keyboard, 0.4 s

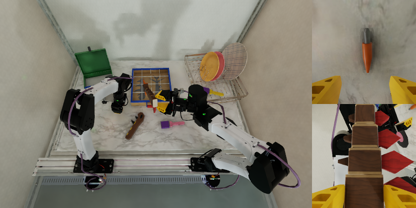R 19 582 359, -94 20 29, 5 89 -45, 41. L -209 799 446, -17 99 1, 12 1 99, 52. Camera 854, 2 86 51, 100 -2 0

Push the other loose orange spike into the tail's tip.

R> x41 L> w1 e1
